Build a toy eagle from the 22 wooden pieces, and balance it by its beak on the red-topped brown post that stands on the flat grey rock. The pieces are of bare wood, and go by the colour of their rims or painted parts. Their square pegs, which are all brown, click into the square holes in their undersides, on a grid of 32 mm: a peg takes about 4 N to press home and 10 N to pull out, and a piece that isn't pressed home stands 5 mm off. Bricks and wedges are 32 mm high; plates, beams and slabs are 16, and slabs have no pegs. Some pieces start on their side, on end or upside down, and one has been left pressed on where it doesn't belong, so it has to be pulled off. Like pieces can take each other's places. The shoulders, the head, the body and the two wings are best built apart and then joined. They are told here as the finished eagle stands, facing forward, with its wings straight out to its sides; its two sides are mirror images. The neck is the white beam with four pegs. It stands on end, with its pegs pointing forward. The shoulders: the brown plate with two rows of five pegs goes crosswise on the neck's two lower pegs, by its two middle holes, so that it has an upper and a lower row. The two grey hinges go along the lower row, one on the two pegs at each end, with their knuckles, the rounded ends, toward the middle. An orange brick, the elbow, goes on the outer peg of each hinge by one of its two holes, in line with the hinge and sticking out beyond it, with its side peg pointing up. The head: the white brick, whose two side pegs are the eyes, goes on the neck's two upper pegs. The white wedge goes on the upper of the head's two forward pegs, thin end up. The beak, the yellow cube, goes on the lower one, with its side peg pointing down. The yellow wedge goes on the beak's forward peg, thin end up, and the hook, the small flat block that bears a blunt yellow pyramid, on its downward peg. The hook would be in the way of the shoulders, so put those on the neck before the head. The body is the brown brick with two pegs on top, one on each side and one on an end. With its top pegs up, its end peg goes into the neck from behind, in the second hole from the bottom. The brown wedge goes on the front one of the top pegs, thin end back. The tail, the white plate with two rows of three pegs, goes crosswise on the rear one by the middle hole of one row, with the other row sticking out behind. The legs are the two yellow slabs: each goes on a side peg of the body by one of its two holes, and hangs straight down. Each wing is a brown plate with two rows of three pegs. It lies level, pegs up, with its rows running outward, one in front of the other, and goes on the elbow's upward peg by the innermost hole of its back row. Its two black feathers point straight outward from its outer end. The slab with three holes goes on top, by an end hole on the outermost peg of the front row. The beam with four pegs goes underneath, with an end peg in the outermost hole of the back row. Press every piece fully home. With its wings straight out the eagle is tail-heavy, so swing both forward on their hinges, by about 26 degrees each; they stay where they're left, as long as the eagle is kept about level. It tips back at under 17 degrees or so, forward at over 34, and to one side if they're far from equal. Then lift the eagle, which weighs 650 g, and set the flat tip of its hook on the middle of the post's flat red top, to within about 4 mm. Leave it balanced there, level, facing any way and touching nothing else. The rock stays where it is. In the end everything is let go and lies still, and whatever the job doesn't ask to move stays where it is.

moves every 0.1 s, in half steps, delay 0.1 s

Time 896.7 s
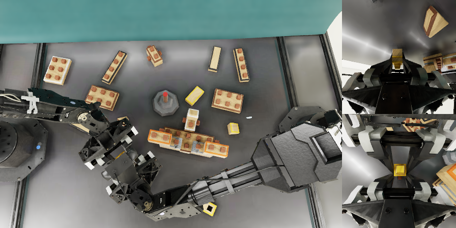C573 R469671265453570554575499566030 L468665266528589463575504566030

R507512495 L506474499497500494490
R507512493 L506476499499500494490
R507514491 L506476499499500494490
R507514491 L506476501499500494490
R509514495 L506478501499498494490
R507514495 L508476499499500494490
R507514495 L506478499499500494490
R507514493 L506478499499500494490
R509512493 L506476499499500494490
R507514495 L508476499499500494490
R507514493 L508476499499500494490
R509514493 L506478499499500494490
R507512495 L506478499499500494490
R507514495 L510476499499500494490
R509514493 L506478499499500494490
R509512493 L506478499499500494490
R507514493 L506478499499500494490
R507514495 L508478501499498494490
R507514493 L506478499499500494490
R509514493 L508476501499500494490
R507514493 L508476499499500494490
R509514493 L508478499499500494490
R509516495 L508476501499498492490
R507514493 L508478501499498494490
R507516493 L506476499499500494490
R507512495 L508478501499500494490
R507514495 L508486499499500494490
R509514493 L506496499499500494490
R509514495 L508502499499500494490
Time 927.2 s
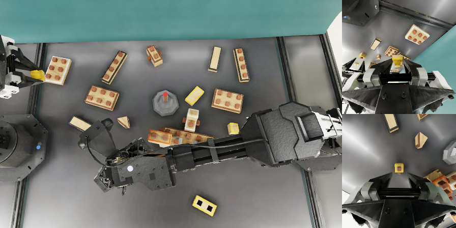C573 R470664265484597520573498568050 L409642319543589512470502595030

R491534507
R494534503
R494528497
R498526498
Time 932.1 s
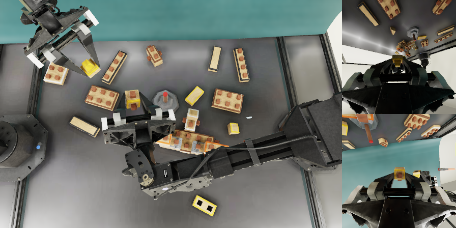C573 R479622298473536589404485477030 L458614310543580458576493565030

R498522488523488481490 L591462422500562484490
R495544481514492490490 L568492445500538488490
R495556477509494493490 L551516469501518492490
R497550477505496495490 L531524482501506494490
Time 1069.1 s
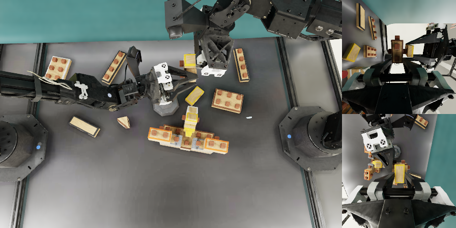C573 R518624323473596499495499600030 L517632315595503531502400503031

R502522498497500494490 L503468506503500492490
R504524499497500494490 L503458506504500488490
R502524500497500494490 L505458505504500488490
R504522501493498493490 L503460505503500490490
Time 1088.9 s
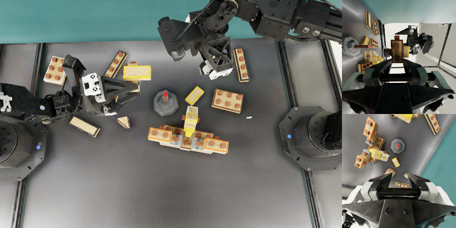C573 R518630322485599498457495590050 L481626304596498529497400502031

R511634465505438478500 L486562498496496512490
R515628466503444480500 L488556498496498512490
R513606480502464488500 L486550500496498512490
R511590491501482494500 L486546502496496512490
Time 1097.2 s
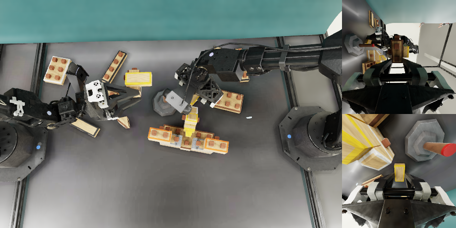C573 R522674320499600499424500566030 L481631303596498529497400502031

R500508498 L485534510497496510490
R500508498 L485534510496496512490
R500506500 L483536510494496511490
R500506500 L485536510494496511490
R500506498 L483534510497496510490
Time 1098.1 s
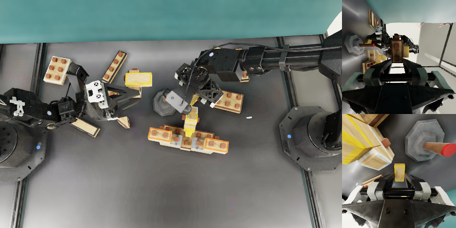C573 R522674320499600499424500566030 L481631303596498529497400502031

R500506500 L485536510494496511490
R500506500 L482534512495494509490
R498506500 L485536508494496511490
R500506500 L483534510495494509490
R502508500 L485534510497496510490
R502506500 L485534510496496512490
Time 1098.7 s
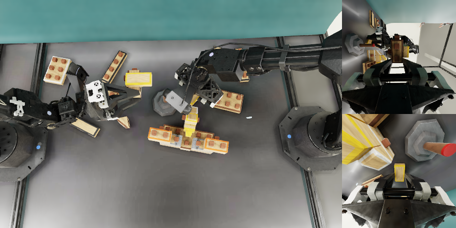C573 R522674320499600499424500566030 L481631303596498529497400502031

R500506500 L485534508496496512490
R500504500 L483536508494496511490
R498506500 L483534508497496510490
R500506500 L483534508495496509490
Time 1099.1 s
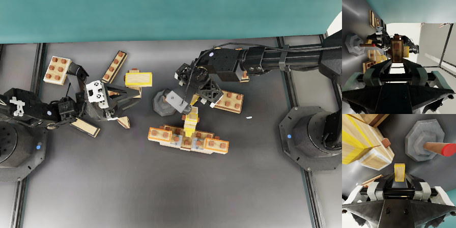C573 R522674320499600499424500566030 L481631303596498529497400502031

R502506500 L485532510495496509490
R500506500 L485536510496496512490
R502508498 L485534510494496511490
R498506502 L483536510494496511490
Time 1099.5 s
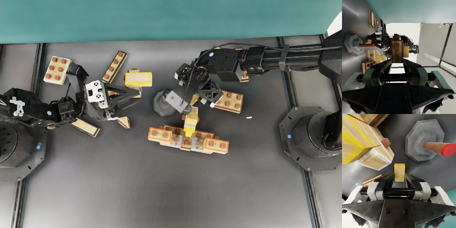C573 R522674320499600499424500566030 L481631303596498529497400502031

R500506500 L485536510494496511490
R502508498 L483536510494494511490
R500508498 L483534510495494509490
R500506498 L485534510497496510490
R500506498 L485534506497498510490
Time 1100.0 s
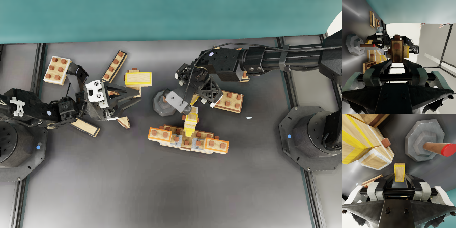C573 R522674320499600499424500566030 L481631303595498530497400502031

R498506498 L485534508496496512490
R500506500 L485536508496496512490
R500506500 L485534508495496509490
R500506500 L483536510496496512490
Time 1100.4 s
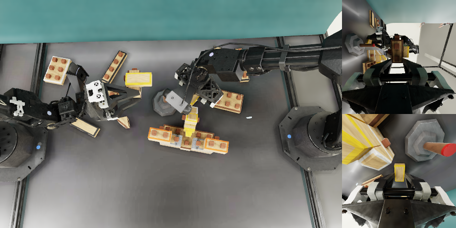C573 R522674320499600499424500566030 L481631303596498529497400502031

R500506498 L485534508496496512490
R500506498 L492532503510498514490
R500506500 L497530495524502517490
R500506498 L509526481546510520490
R500506500 L522524469561514525490
R500508500 L527522463570516522490
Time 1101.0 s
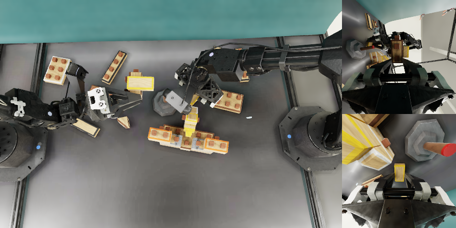C573 R522674320499600499424500566030 L483631300597498525503402480031

R502508500 L528524459570516522490
R500508498 L527522463572516518490
R500506500 L527522463573516516490
R500508500 L525524461575516514490
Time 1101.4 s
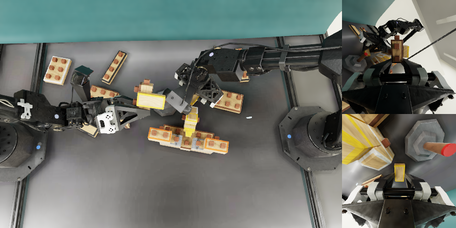C573 R522674320499600499424500566030 L489629291599496510504427431031

R498506498 L523524465575514510490
R500508500 L521526465574514508490
R498506500 L521526463574514506490
R500478500 L521524463574514504490
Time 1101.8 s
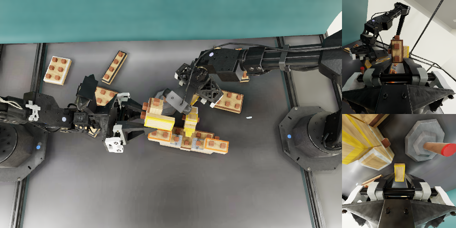C573 R522674320499600499424500566030 L493629284600495499497464407031

R500448498 L519524464574514502490
R501396494502496500490 L517528466573514500490
R497356492503492505490 L517526466573514498490
R501352464505472505490 L515528464571512496490
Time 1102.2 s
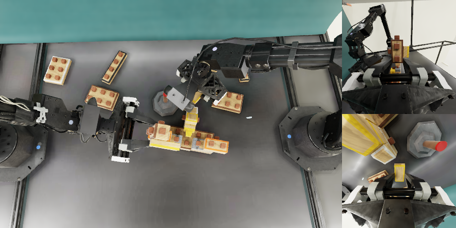C573 R524665319502600498424503565030 L497629276599494485486514402031

R505362436506454503490 L515528468572512494490
R502398409506434501490 L513532467570512491490
R501426403508426501490 L513530467570514489490
R495446400508422499490 L513526467568514487490
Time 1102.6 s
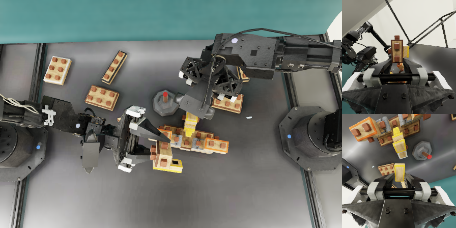C573 R526644309502600501408501540030 L500629267596494472481561423031

R497454403510422499490 L512528469569514485490
R493456404510420497490 L510530471567512483490
R487452403510420499490 L510530471567512483490
R481450405510420499490 L506530471563512482490
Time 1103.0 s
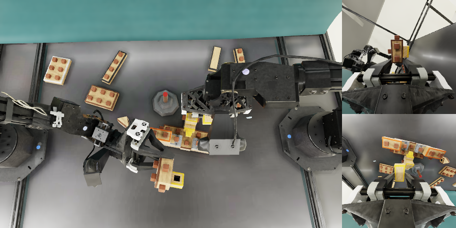C573 R526636290502600507401503485030 L502630259591496458489594467031

R477450404510422499490 L507530475559512482490
R471448399510422499490 L504548482540508489490
R468452393510422497490 L501566490523502497490
R463454388511422495490 L499566492506500503490
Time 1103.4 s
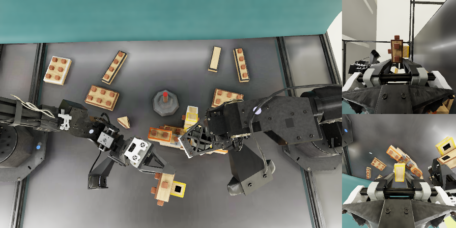C573 R523629276498599512416505445030 L503633254587498451501600497031

R459454383511422495490 L498562498499496508490
R458454375513422496490 L498556502495494509490
R457454369512424498490 L497550504495494509490
R453470383510438499490 L497544508495494509490
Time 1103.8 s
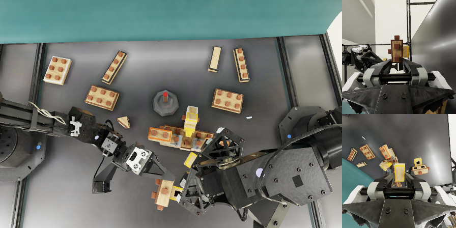C573 R516620253494598517458513410030 L503640251586498450502600500031

R451488400508452499490 L495540507495496509490
R454520439506474499490 L496534512495494509490
R456544470504488501490 L494528511495494509490
R465546489 L496524514495494509490
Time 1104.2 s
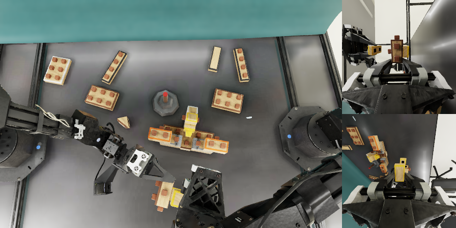C573 R509623240492598518477516404030 L503642250586497450503600500031

R474540500 L496524516495494509490
R483534508 L494526513496496512490
R489530509 L496526516496496512490
R491522507 L494526513496496512490
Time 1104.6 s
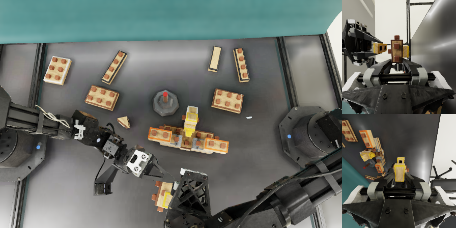C573 R506628240490598518478515404030 L503642250586497449503600500031

R493520505 L496524516495494509490
R495510503 L496526516495494509490
R498506502 L498524516495494509490
R498504502 L496524516496494512490
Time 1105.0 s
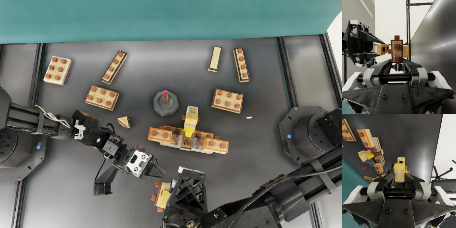C573 R505630241490598518478515404030 L503642250586497449503600500031

R498506502 L496522514497494510490
R496504501 L496526516494494511490
R498502502 L496522516495494509490
R498504502 L496522516495494509490
R498504502 L496524516495494509490
L496524516497496510490
R498502502 L496524514497496510490
R497502504 L496524514495496509490
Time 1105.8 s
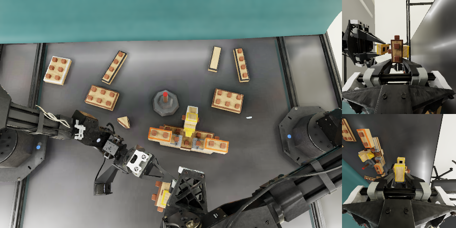C573 R505631241490598518478515404030 L503642250586498449503600500031

L496524516497494510490
L496524516495494509490
L496524514495494509490
L498524518494494511490
L496524516496494512490
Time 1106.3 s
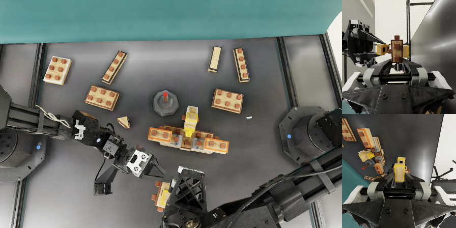C573 R505631241490598518478516404030 L503642250586497449503600500031

L496524514496494512490
L496524514497496510490
L496520516495494509490
L496522516495494509490
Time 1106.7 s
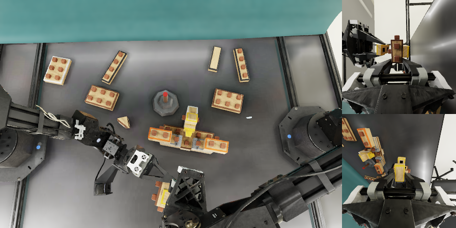C573 R505631241490598519478516404030 L503642250586498450502600500031

L496522514495496509490
L496522514495496509490
L494522513495496509490
L496520516495494509490
L496522516495494509490
R497502494500504498490 L496522516495494509490
R491504491502506498490 L496522516495494509490
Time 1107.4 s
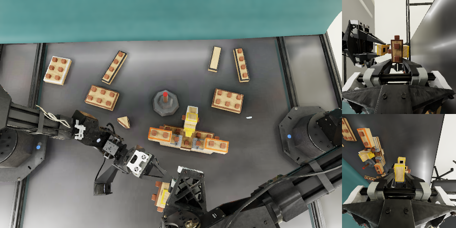C573 R505631241491598519478516404030 L503642250586498449503600500031

R488498486502510500490 L496526516496494512490
R490494486502508500490 L494522513495496509490
R495496491 L496522516495494509490
R497496495 L496522518495494509490
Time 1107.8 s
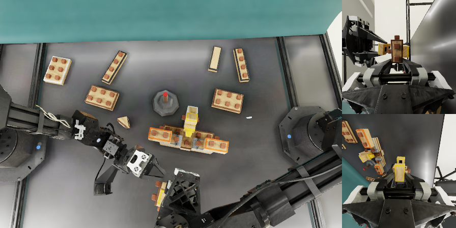C573 R503633241493598521474519405030 L503642250586498449503600500031

R496498499 L496524516494494511490
R494498501 L496522516495494509490
R495502503 L496524516497494510490
R497504506 L496522516495494509490
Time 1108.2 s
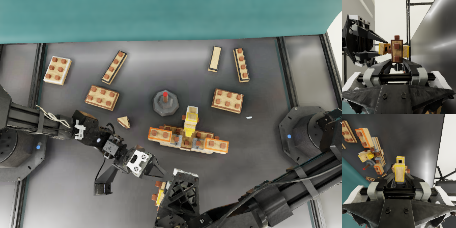C573 R503633241493598521474519405030 L503642250586497449503600500031

R499508504 L496526516494494511490
R499506504 L496524516496494512490
R499504504 L496524514497496510490
R499506504 L494526513496496512490
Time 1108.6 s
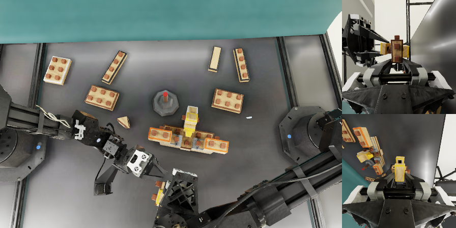C573 R502635241493598521475518405030 L503642250586498450502600500031

R502506502 L496522514495496509490
R500504502 L496522516495494509490
R500500500 L496520516495494509490
L496518516495494509490
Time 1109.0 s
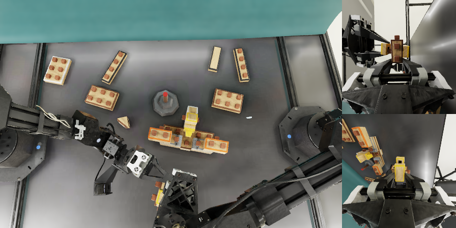C573 R502635241493598521475518405030 L503643250586498449502600500031

L498520516495494509490
L498518516495494509490
R500500514 L496520518495494509490
R500504526502506502490 L496520516495494509490
R502506531502506502490 L497518520495494509490
R499500536502508502490 L494518513495494509490
R498500532502506500490 L494516511493496507490
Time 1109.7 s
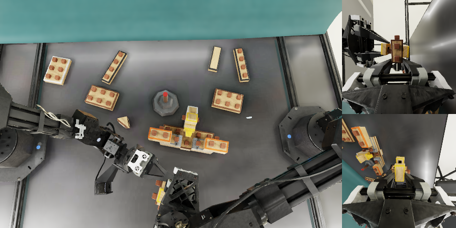C573 R503636242491597521474518405030 L503643251587499450501600501031

R494498531502506500490 L495516507493496507490
R490498529502506500490 L495514507493496507490
R486498526502506500490 L493514507493498507490
R486496526502506502490 L495514507495496507490
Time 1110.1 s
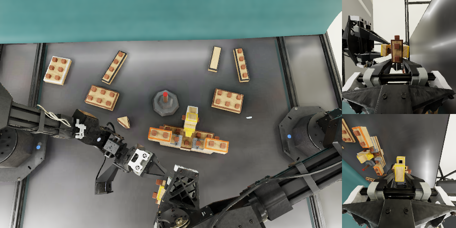C573 R503636243491597521474518405030 L503643251587499450501600500031

R484498526 L495512507493496507490
R484498526500506500490 L493514507493496507490
R484502526498504498490 L493514507495498507490
R482498526494504497490 L493516507495496507490
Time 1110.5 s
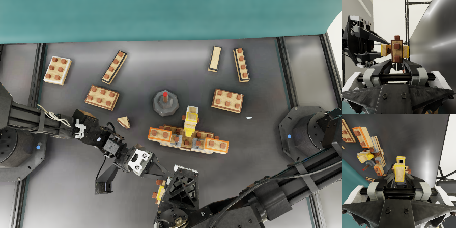C573 R503636243492597521474518405030 L503643251587499450501600500031

R486498526490504497490 L493516507495496507490
R486500528487506494490 L495512509493496507490
R486500526485506492490 L495512507493496507490
R486496526485506492490 L497512510493496507490
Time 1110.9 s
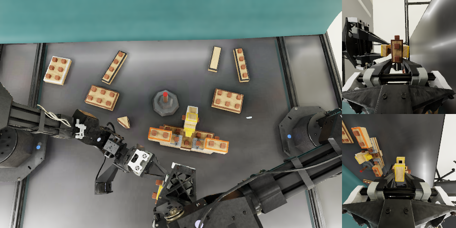C573 R502636243496599515475513404030 L503644251587499450501600501031

R486498526485504492490 L495512507493496507490
R487498524485504494490 L495512509493496507490
R485498520484506496490 L495514507493496507490
R488496515488504496490 L495516507493496507490
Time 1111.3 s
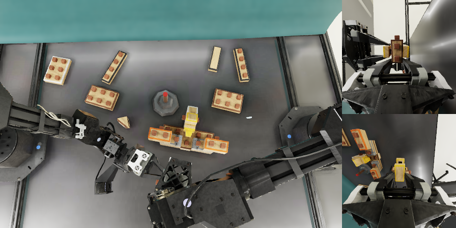C573 R502637243502600505476506403030 L503643251587499450502600500031

R490498511490504497490 L495516509495496507490
R491500505 L497514510495496507490
R494498501496502501490 L495516509495496509490
R494500503 L494516511495496509490
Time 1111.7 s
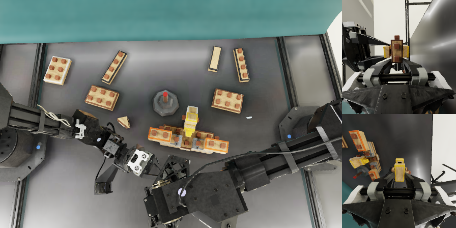C573 R502637243505600501475502403030 L503643250586499450502600500031

R495502505 L496514512493496507490
R495500505 L496514514493494507490
R495500505 L496514512493494507490
R500500500 L496514512493494509490
R500500500 L496514514493494507490
L496512514495494507490
L496516514493494509490
L496514514493494507490
L498512514493494507490
L496516514493494509490
L496516514493494509490
L496512514493494507490
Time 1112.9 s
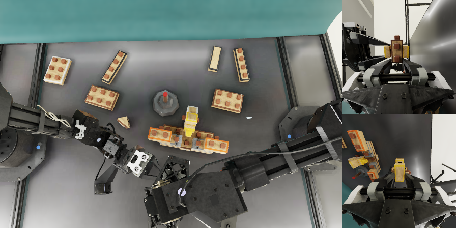C573 R502637243504600500475501403030 L503643250586499449502600501031

R497496504 L496516514493494509490
R500498502 L496514514493494507490
L496516512495494507490
L496516514493494509490
L496514514493494509490
R500496500 L496516512493494509490
R500496502 L496516514493494509490
R500498502 L496514516493494507490
R500496502 L496516514493494509490
R498496502 L496516514493494509490
R498496502 L496514514493494507490
R498494502 L494514511493496509490
R498496502 L496514514493494509490
R498498502 L496514514493494509490
R499502504 L496516514495494507490
R500508500502500498490 L496510514493494507490
R502512498504498499490 L498508514493494505490
R503514496 L498504514493494505490
R505520495506498497490 L498500512494496503490
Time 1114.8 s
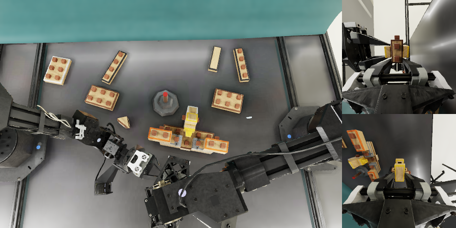C573 R502638243504600500475501403030 L503643250586499449502600501031

R507520493505498497490 L498498512494496503490
R507522493505498497490 L500494514494494503490
R507524495501498494490 L500494514492494503490
R507520495495498493490 L498492512492494501490
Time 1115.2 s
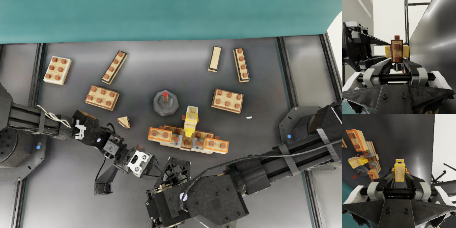C573 R502638243503600502475503403030 L503644250586499449501600501031

R505518495497498492490 L500492514492494501490
R507520495502498486490 L500490514492494501490
R505522497510498489490 L500488514492494501490
R507526493513498494490 L500484514492494499490
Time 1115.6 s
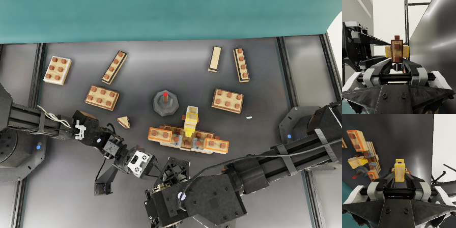C573 R502638243505600502475504403030 L503644250586500449501600501031

R509526493508498501490 L500480514490496499490
R508528497501498504490 L500482514490496499490
R508526497498498498490 L502476514488494496490
R508528499497498490490 L502476514488494496490
